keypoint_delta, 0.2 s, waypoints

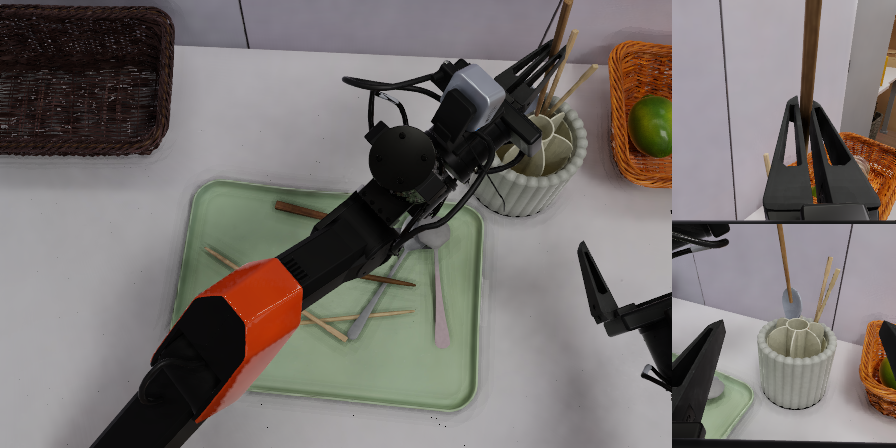R 286 690 230, -33 -7 94, 94 -1 33, 96. L 204 608 382, 72 -31 62, 64 -3 -76, 5. Camera 925, 0 94 33, 100 0 0

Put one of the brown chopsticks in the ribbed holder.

R500500500496500499505499502 L512520508496498504503498496
